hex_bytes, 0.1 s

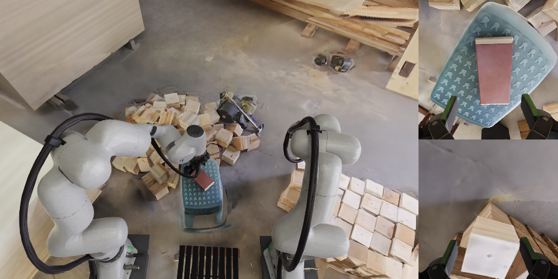R 597 1292 736, 2 100 -2, 99 -2 15, 91. L -37 1146 552, 0 100 -3, 73 2 69, 91. Camera 1244, 2 84 54, 100 -2 0

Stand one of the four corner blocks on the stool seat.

7FC8037FB8017F07FA0007FD7FE8318008037F7000
